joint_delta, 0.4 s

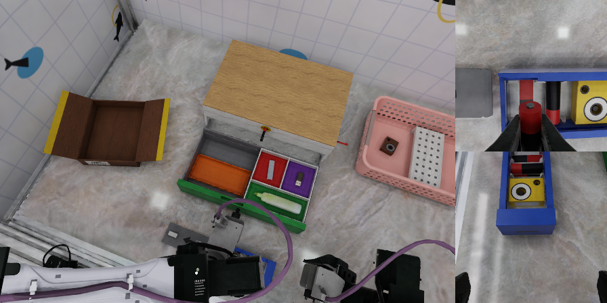R joints 11 73 34 -43 -44 -77, 179 -156 83, -1 71 -71, 100 1 -1, 85. L joints -66 95 60 -43 -12 -66, 168 23 68, 28 -8 -96, 2 -100 9, 13. Camera 144 0 753, 36 14 -92, 35 -94 0

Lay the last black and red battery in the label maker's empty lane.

R500500500500500500501 L494516495524473499487
